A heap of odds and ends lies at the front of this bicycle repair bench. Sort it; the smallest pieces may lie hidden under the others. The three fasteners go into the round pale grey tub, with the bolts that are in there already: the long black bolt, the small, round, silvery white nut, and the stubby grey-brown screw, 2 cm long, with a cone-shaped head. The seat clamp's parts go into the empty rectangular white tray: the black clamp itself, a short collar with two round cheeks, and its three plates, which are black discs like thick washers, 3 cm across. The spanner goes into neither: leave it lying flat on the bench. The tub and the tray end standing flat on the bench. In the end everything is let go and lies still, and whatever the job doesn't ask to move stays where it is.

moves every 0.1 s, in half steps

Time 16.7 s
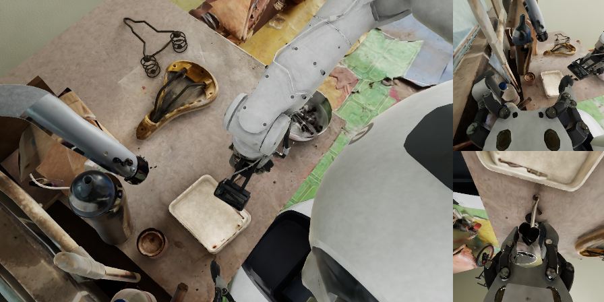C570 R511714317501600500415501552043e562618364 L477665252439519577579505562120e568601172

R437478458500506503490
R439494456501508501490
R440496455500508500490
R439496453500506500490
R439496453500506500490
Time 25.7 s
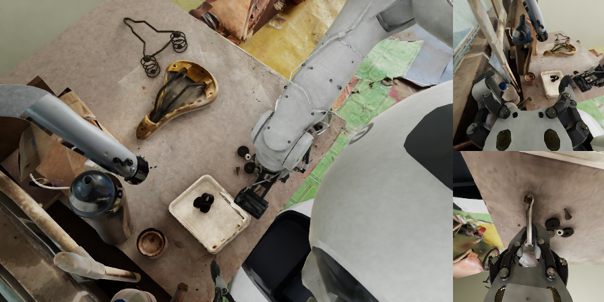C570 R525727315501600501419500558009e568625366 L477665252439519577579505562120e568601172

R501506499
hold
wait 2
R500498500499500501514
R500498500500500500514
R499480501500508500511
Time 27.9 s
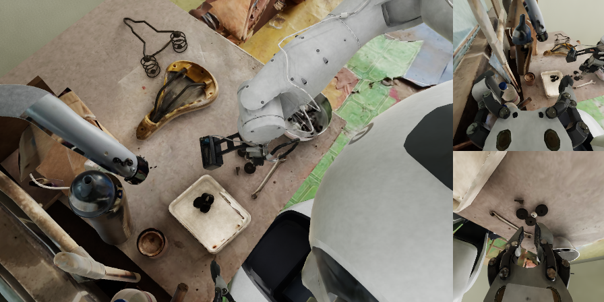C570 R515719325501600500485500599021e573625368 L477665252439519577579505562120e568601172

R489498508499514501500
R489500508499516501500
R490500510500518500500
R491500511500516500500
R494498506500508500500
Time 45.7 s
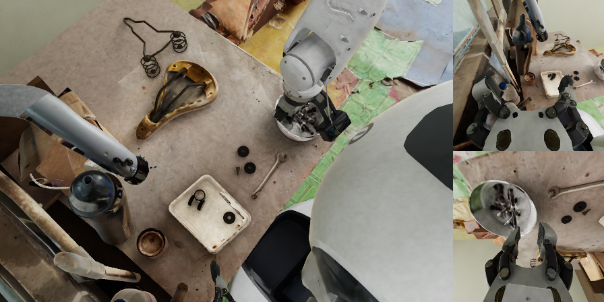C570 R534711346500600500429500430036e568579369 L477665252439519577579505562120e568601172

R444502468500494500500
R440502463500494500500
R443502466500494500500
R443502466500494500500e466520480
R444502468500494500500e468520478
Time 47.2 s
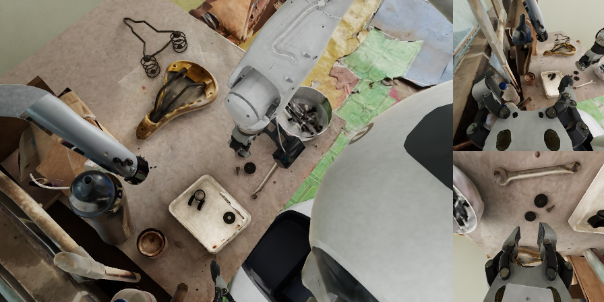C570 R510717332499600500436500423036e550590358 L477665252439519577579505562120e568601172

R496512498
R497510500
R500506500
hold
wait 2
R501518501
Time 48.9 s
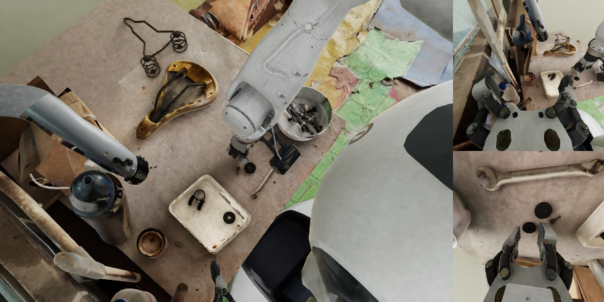C570 R510728332500600500437500423036e547598355 L477665252439519577579505562120e568601172

R500504500
hold
hold
hold
R500500500500500500463
R500500500500500500463
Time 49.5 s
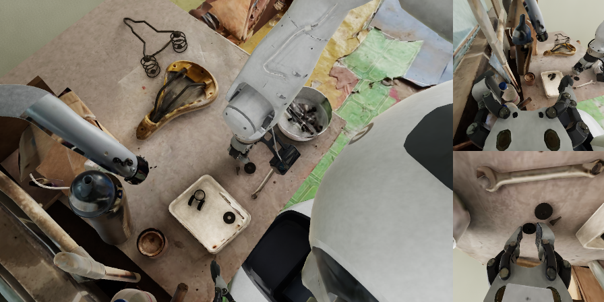C570 R510728332500600500437500423027e547598355 L477665252439519577579505562120e568601172

R500500500500500500473
R500500500500500500473
R500500500500500500473
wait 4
R500480500
R500460500
R489434486
R481422471
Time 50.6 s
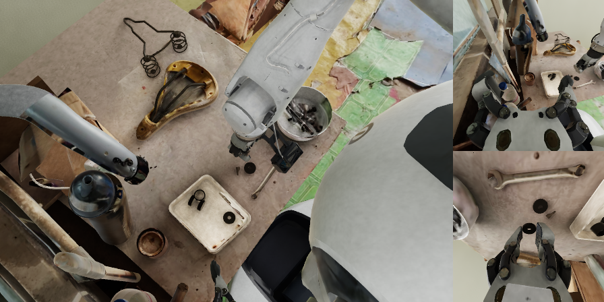C570 R509720330501600501436501423027e548593355 L477665252439519577579505562120e568601172

R470444451
R464474440
R465490429
R478496454
R480496456
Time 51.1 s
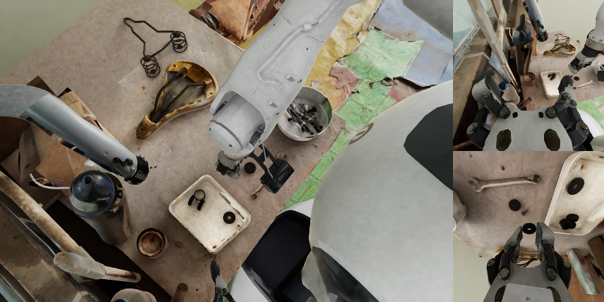C570 R503714317500600501437501423027e543591349 L477665252439519577579505562120e568601172

R473496449
R466496427
R478498454e481504468
R480498456e482504467
R471496450
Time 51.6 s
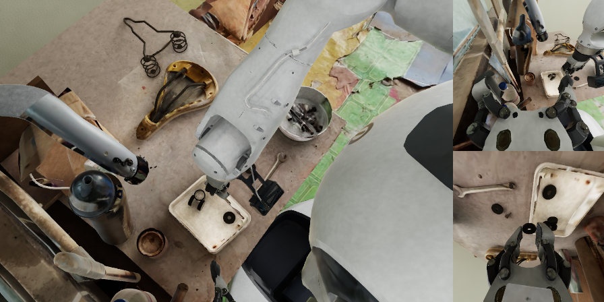C570 R496714305500600501437501423027e538594341 L477665252439519577579505562120e568601172

R465494431
R478496454
R481512457
R478526457
R481530449
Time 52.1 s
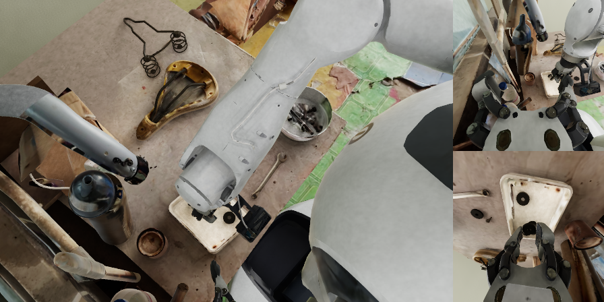C570 R490716292500600501437500423027e534599332 L477665252439519577579505562120e568601172

R489520469
R496524487
R499528499
R503530500e506534503
R501524499e506530506
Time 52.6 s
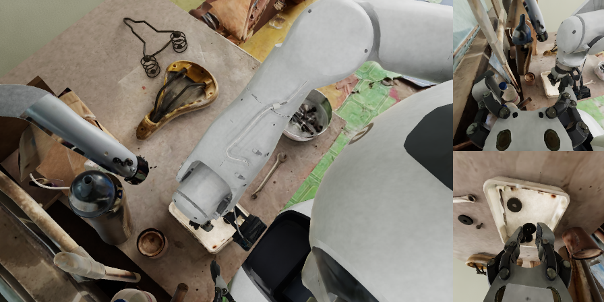C570 R488721290499600501437501422027e534606328 L477665252439519577579505562120e568601172

R504520496
R502516496
R501516499
R501514499
R501514499
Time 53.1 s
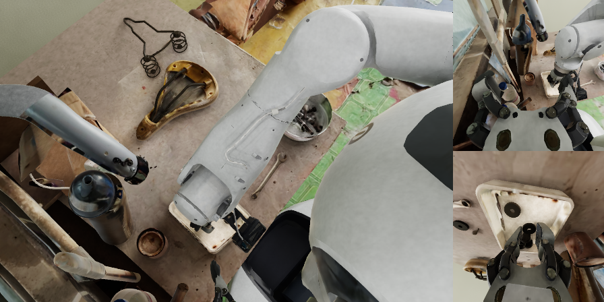C570 R489726290500600501437500423027e534610327 L477665252439519577579505562120e568601172

R501512499
R501506499e504512507
Re504508507
hold
hold
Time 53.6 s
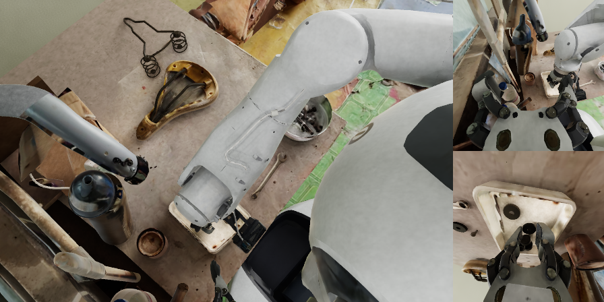C570 R489727289500600501437500422027e535612328 L477665252439519577579505562120e568601172

hold
hold
hold
R500500500500500500514
R500498500500500500511
R501468501500500500509
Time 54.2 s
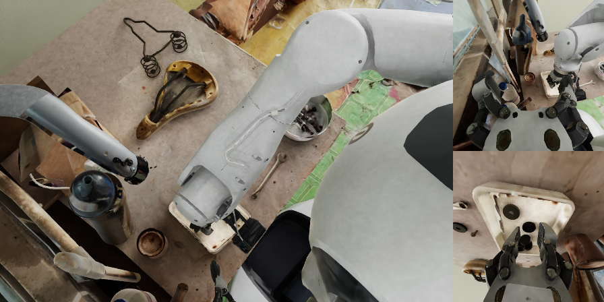C570 R489726289500600500437500423036e535610329 L477665252439519577579505562120e568601172

R503440503
R516428529500494503500
R537432556500490503500
R547460569500490500500
R544484563500490500500
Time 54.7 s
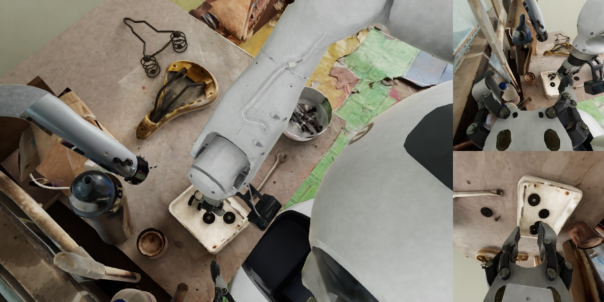C570 R496713299499600499442499419037e538597341 L477665252439519577579505562120e568601172

R550498560501492499500
R532500542e511468517
R530500540500496500500e510466513
R537498550501492501500
R544500560503494500500
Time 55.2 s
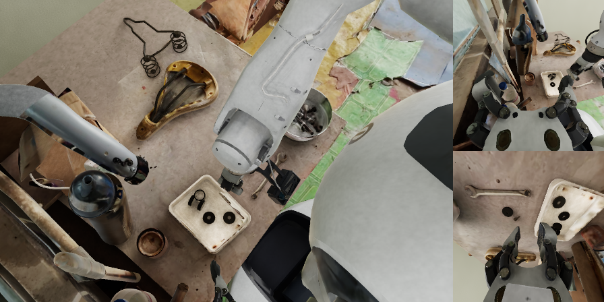C570 R505713310499600500446499416037e542591348 L477665252439519577579505562120e568601172

R533500543501496499500
R525508532501496499500
R519514526500496500500
R519516523501496499500
R517514517
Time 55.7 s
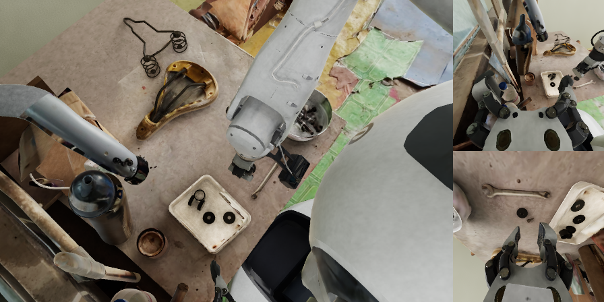C570 R510715317499600500449500414037e545589352 L477665252439519577579505562120e568601172

R514512512499498499500
R513512510
R511510512500498500500
R511510509
R511510512501498499500
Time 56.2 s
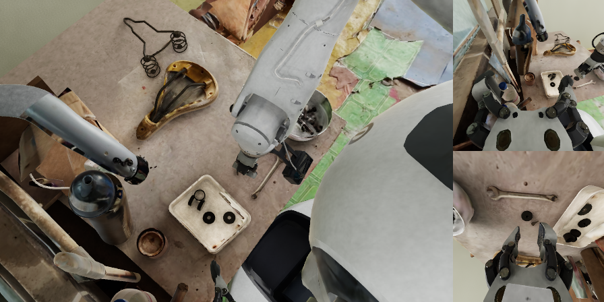C570 R513718320499600500450500413037e546590353 L477665252439519577579505562120e568601172

R510508510
R506504506
hold
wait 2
R503516500
R501530499
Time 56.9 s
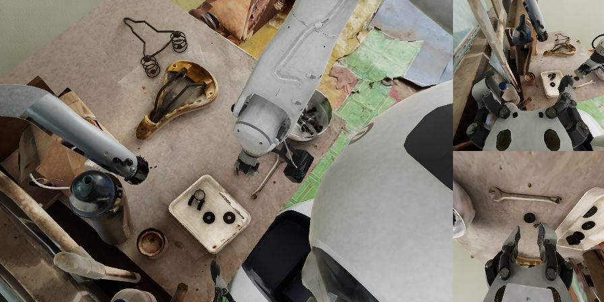C570 R514720321500600500451500413037e546591353 L477665252439519577579505562120e568601172

R501532499
R500526500
R500518500
R500514500
R499514499
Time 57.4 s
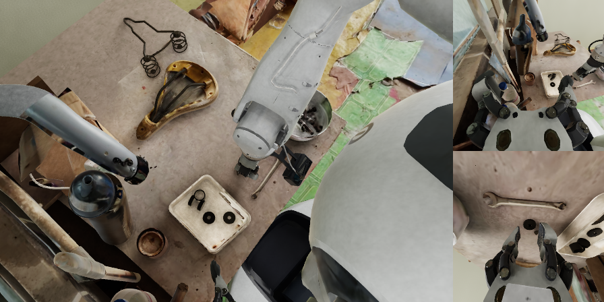C570 R514725321500600500450500413037e545596352 L477665252439519577579505562120e568601172

R500514500
R500514500
R500514500
R499510499
R499504499e506510506
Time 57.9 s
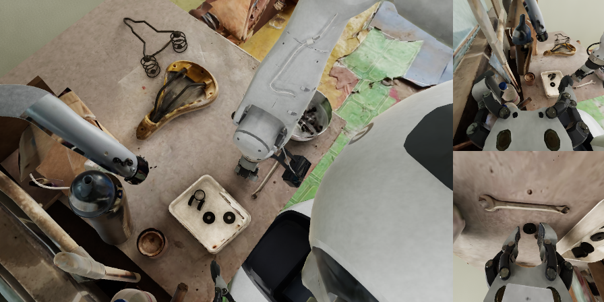C570 R514728321500600500450500413037e545598352 L477665252439519577579505562120e568601172

Re506506506
hold
hold
hold
R499500499499498501463
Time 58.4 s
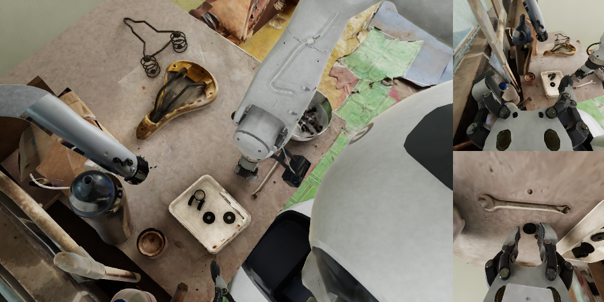C570 R514728321500600500451500413032e545599352 L477665252439519577579505562120e568601172

R499500499499498501463
R501500501500500500474
R501500501500500500474
R501500501500500500474
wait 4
R500478500
R500458500
R486434483501508501490
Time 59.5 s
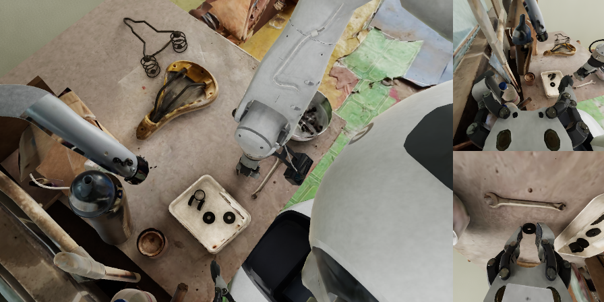C570 R514723320500600500450500413027e546596353 L477665252439519577579505562120e568601172

R475424463500516500490
R463450441499516501490
R459482437500514503490
R460498430499512501490e467516454
R476500451497506500490e474504461
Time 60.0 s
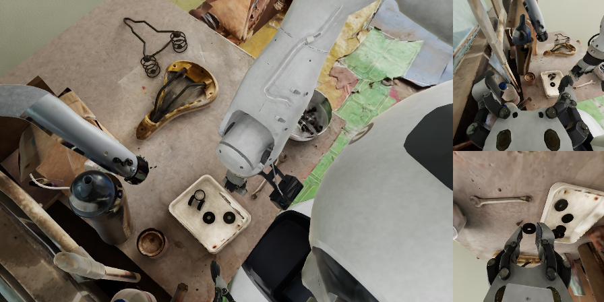C570 R506715307500600500439500421027e542594348 L477665252439519577579505562120e568601172

R473500454500506500490
R467500448500512500490
R462500428499512501490
R476500451500508500490
R474502450500508500490
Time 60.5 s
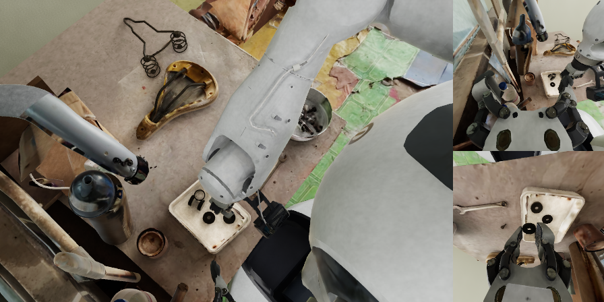C570 R499715296500600501432500426027e537598339 L477665252439519577579505562120e568601172

R469504447500512500490
R469504436497510500490
R477504450499508501490
R484516469500506500490
R492524480500506500490
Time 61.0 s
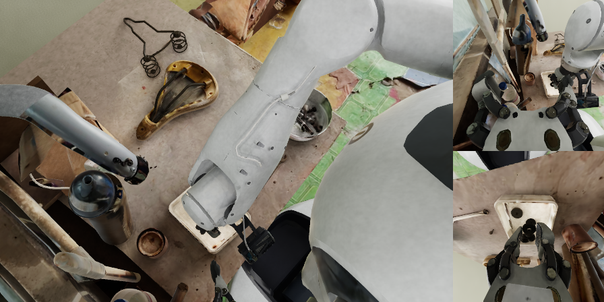C570 R493717286499600500427500432027e535604331 L477665252439519577579505562120e568601172

R497528489
R499524490
R499518493499502499490
R499516493
R499514493500504500490
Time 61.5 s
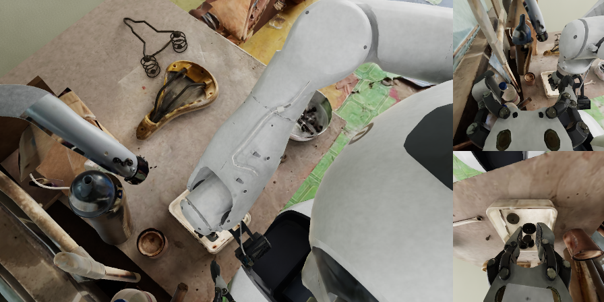C570 R492722284500600500425500434027e534608329 L477665252439519577579505562120e568601172

R499514490
R499514490
R500510494e504520499
R502506496e504516504
R500502497
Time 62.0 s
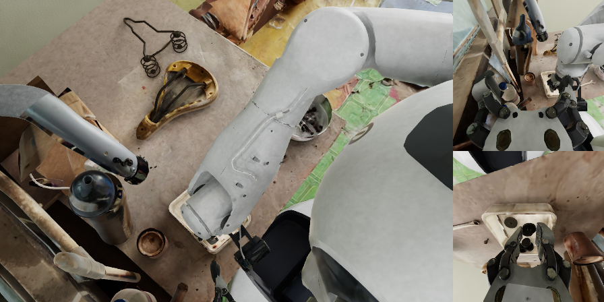C570 R492724283499600501425500434027e535611328 L477665252439519577579505562120e568601172

hold
hold
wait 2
R501500499499502499514
R501498499500502500509
R501474501500504500507
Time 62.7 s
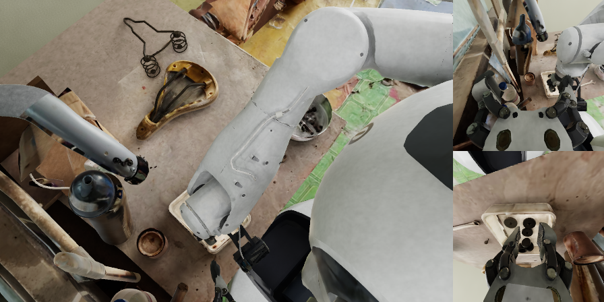C570 R493723283500600500424500435035e535611329 L477665252439519577579505562120e568601172

R503450506500508500500
R506450535501520501500
R514464558501528501500
R512482547500520500500
R515492547500520500500
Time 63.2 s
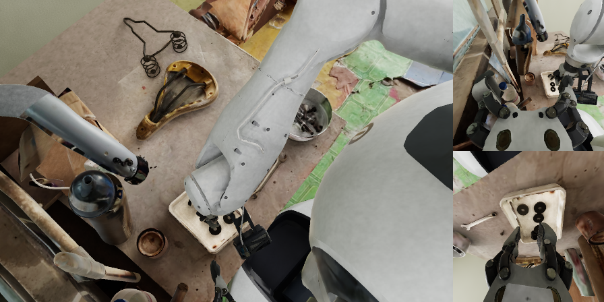C570 R496715291500600500414500449035e538605339 L477665252439519577579505562120e568601172

R521496557500526500500
R516498554501520501500
R517500553501522501500
R523500561500528500500
R517500556501522499500
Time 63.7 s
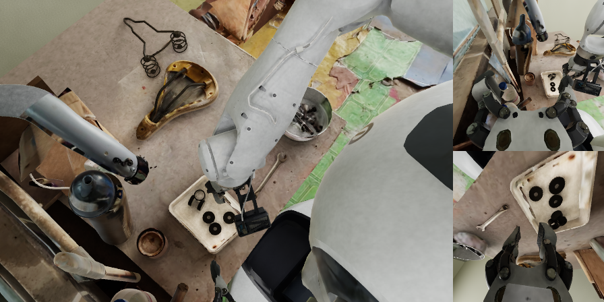C570 R500715305500600500405499469035e543602349 L477665252439519577579505562120e568601172

R516498548501520499500
R519498546501520499500
R517500553503520500500
R511500534501514501500
R511506526500512500500
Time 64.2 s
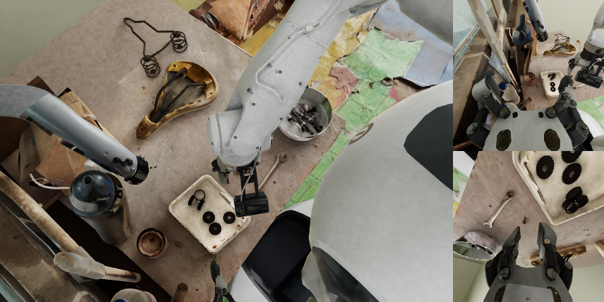C570 R503715314500600500402500482035e547601355 L477665252439519577579505562120e568601172

R508510523501512499500
R508512523501510499500
R508510517500508500500
R507508516500508500500
R507508513501508499500
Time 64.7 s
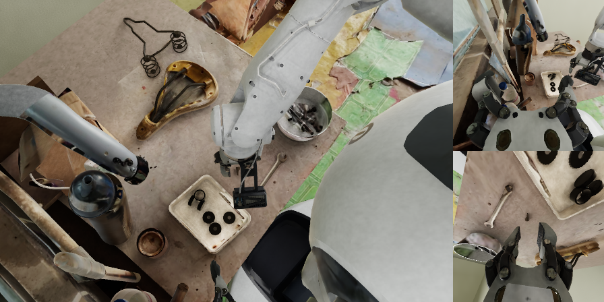C570 R505717318500600500400500491035e550602357 L477665252439519577579505562120e568601172

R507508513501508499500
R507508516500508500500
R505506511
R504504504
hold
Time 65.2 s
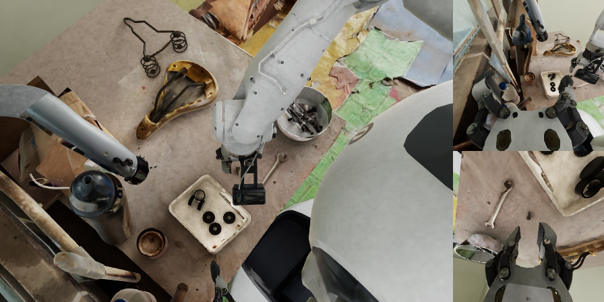C570 R506718320500600500400500495035e551603358 L477665252439519577579505562120e568601172

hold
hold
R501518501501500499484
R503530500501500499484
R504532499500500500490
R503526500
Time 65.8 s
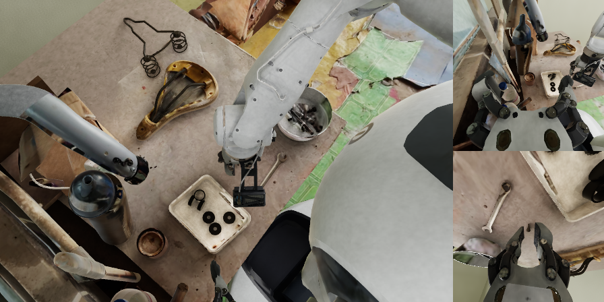C570 R506723320500600500400500495020e550606357 L477665252439519577579505562120e568601172

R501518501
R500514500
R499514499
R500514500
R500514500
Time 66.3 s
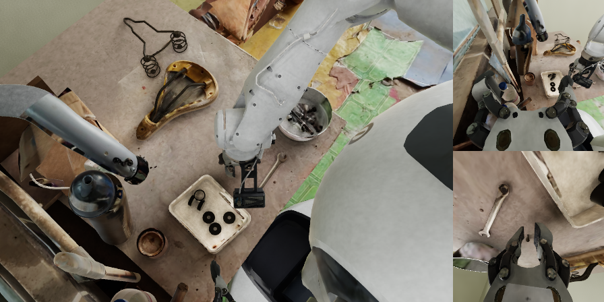C570 R506727320500600500400500495020e550609356 L477665252439519577579505562120e568601172

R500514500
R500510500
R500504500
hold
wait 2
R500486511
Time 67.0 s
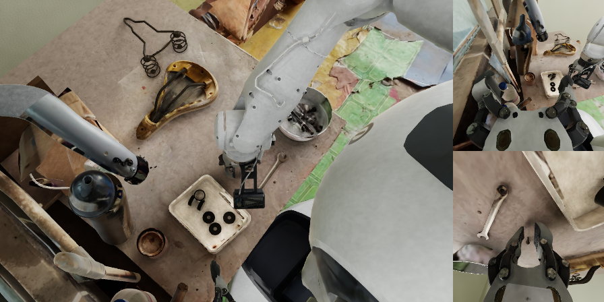C570 R506729320500600500400500495020e550610356 L477665252439519577579505562120e568601172

R501472524
R499478540500502500500
R499490540500504500500
R502498537
R502498531501504501500
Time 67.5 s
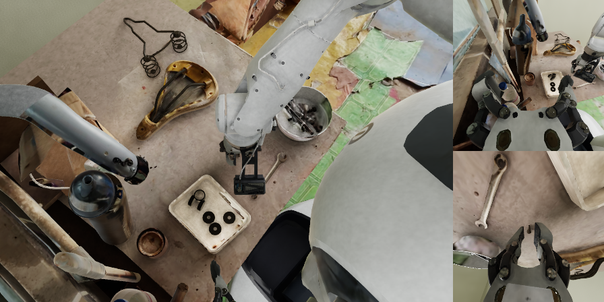C570 R507726328500600500400500497020e553606360 L477665252439519577579505562120e568601172

R501498524
R501504516
R500508511
R501512510
R503514509
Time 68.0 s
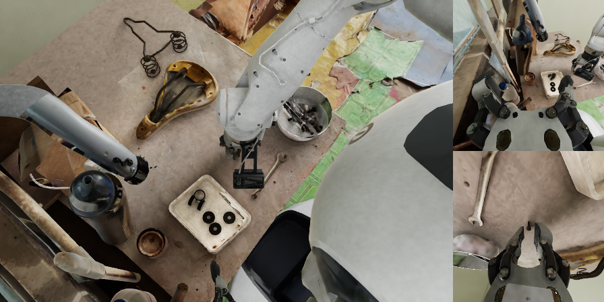C570 R507727331499600500400499498020e554607361 L477665252439519577579505562120e568601172

R504514507
R503510506
R503504503
hold
hold
hold
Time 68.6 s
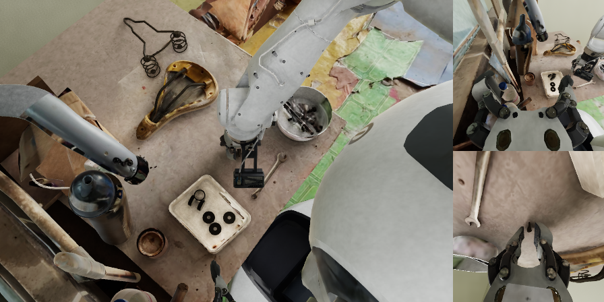C570 R507729332499600500400499498020e554608361 L477665252439519577579505562120e568601172

R501500501500500497480
R501500501500500497480
R497500500500500500490
R500500497500500500493
R501500499500500500493
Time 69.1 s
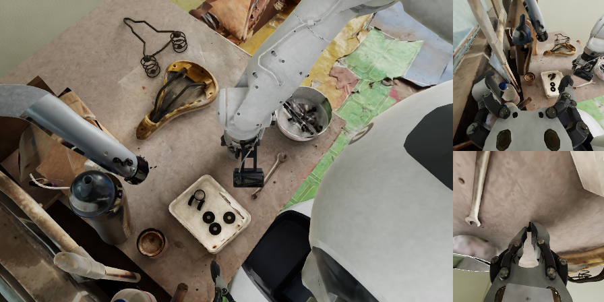C570 R507729332500600500400500498008e554608361 L477665252439519577579505562120e568601172

R500500500500500500493
hold
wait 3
R500482500
R500464500
R500432503500490500493
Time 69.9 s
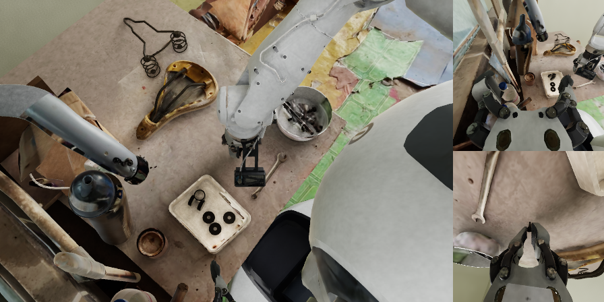C570 R508724332501600500400501496008e555605362 L477665252439519577579505562120e568601172

R503414506500478500493
R524430516500476503493
R548458524500478503493
R559476524500480500493
R560486525500480500493
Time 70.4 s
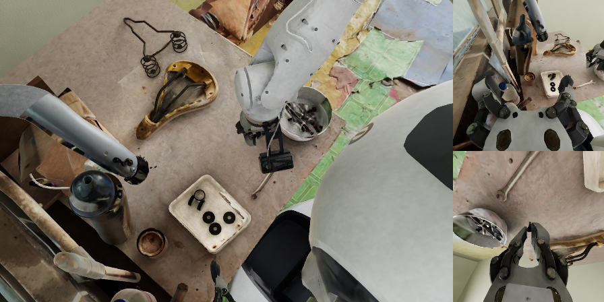C570 R517712336499600500403499476008e562593368 L477665252439519577579505562120e568601172

R566494528500480500493
R569498528500482497493
R567498527499480499493
R569498528500480500493
R569498528500482500493
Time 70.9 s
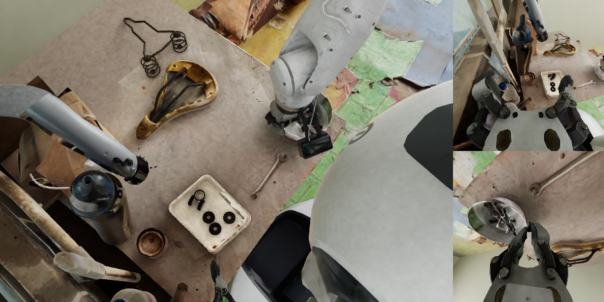C570 R533712343500600500409500459008e573588374 L477665252439519577579505562120e568601172

R567498527500480500493
R569498528500480500493e537470509
R567498527501482499493e535470508
R565512527501480499493
R558524522499480499493
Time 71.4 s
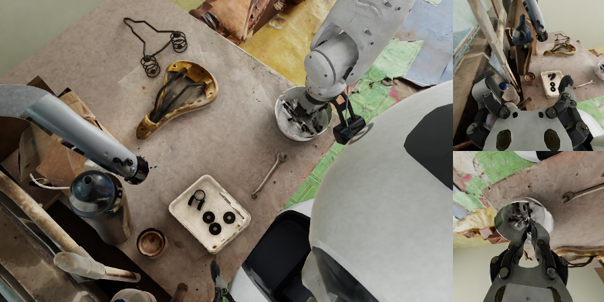C570 R549714349499600501419500442008e581583377 L477665252439519577579505562120e568601172

R552526519499484499493
R532516513500490500493
R517520506
R506524500500498500493
R503526500
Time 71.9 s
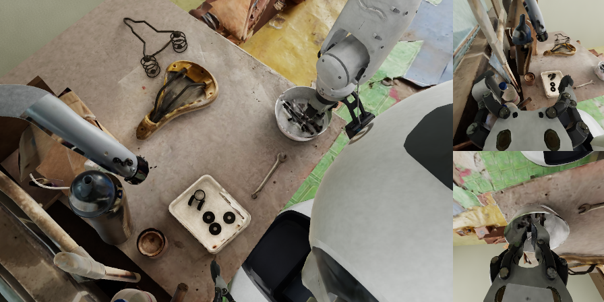C570 R554719352499600500423500437008e582585377 L477665252439519577579505562120e568601172

R501522499499498499493
R500518500
R500516500500498500493
R499514499
R499514499
